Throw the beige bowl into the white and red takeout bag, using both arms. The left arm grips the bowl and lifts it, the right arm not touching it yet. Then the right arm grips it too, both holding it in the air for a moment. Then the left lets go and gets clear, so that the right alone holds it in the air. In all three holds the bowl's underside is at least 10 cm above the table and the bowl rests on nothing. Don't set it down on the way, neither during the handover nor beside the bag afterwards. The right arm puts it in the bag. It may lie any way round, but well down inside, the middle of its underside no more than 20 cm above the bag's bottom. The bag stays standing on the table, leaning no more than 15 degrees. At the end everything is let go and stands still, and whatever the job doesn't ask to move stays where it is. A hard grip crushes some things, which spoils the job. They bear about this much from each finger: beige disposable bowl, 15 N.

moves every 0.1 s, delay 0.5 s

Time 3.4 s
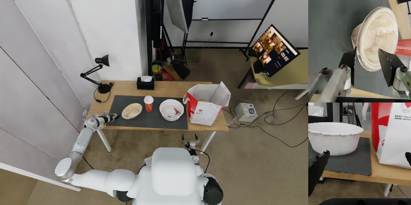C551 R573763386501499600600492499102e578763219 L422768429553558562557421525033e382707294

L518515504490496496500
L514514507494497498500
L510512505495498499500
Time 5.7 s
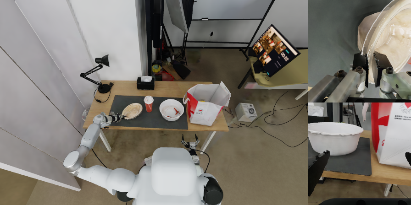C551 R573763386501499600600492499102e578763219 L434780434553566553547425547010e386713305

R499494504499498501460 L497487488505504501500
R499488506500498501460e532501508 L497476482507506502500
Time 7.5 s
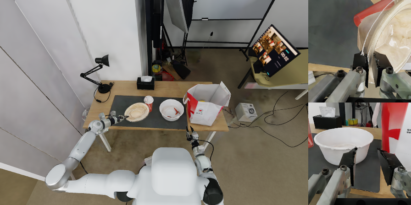C551 R571748396486511598599500514033e604768237 L450748415563550560565424494010e380699283

R500471518496495500500 L531479507508504502500
R500472518496495499500e561451542 L530480508508503501500
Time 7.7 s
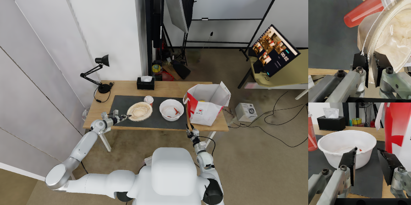C551 R570743399481514597598503519033e608770246 L456744415564547560566426488010e380699284

R499472518496495499500 L531479509507504501500
R500472518496495500500 L530480509507504502500
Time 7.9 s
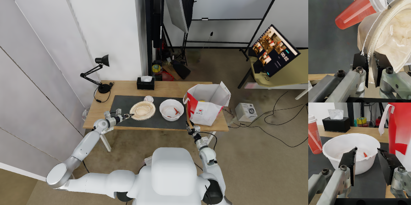C551 R569736402476516596597505524033e616769255 L462741416565545561567428483010e380701286

R500472518496495500500e533450531 L529478510507503502500
R502473518496495500500e530447528 L529479511507503502500
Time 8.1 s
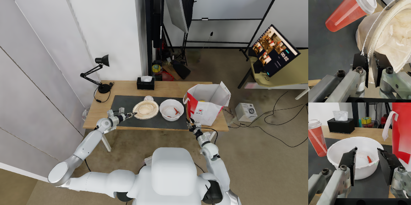C551 R568731405472519594596508527033e628762265 L468737418566543562567430477010e381702289

R502473518496495499500 L529477512508504501500
R501473519496495500500 L528478512507503501500
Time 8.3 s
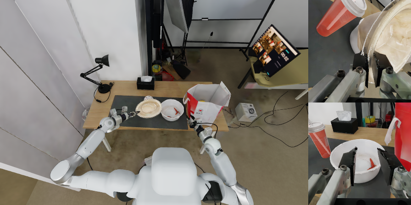C551 R568725409467522592595509531033e638753273 L474734419567541562567432472010e381704293

R499471519496495500500e515447523 L525478514507502502500
R501472518495496500500e514443520 L525476514508503502500
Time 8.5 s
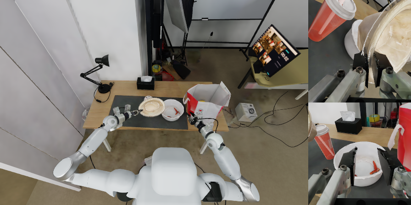C551 R567720412463525589593512535033e645743279 L480731421568539562568434468010e383706297

R503471518495496499500 L524476515508503501500
R501472519496495499500 L524476516507502501500
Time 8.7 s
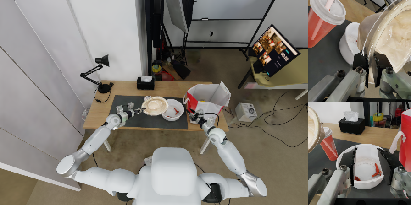C551 R567715415459528587591513539033e650733285 L487727423569537562568437462010e384708302

R502472519496496499500 L525473517508502502500
R503474517496497499500 L526469518509503502500
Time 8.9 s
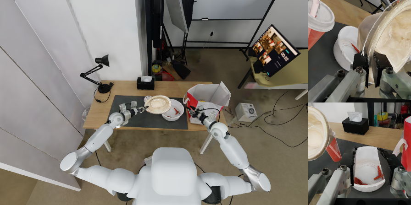C551 R565709418455531584589515542033e653723290 L493724426570535563568440458010e386710307

R504478514497498499500 L521473516508503502500
R504484511498499499500 L515478513506502502500
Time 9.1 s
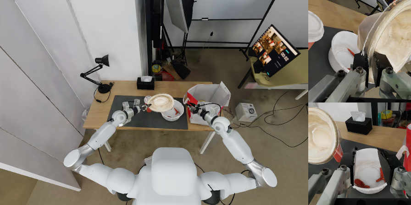C551 R565704421452535580588517545033e655712294 L498720428571532563568443453010e388712312

R501491507 L511483511505501501500
R501493505499499500500 L509485509504501501500e504488510
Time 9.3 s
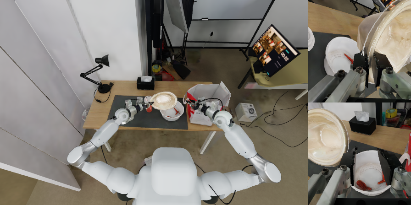C551 R564699424448537577586519548033e656702297 L504715431571530563568447449010e391713318

R499496502 L505490506e501486506
R501496503 L503489505503500500500
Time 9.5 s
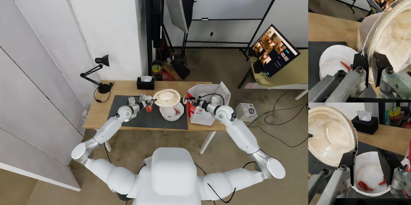C551 R565694427447539575585520549033e655694299 L509710435572527563567451444010e394713323

R499497502499499500500 L504491505
R499497502e498487501 L505492504502501500500
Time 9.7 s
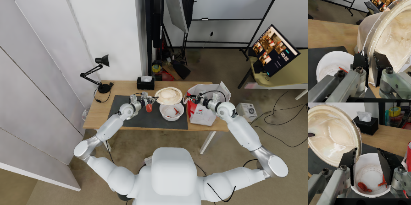C551 R565693428447540575585520549033e655690300 L512707437573526564567454442010e396712326

R500497502 L503491504
R500497502499499499500 L502492504502501501500e500488503
